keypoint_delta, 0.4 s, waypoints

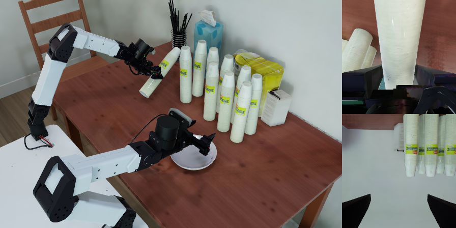R 98 728 803, 71 21 67, -68 0 73, 80. L -62 888 1338, 58 74 36, -68 20 70, 49. Camera 988, 0 64 77, 100 0 0

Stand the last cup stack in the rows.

R500500500500500500500500500 L489509436547442519514451546
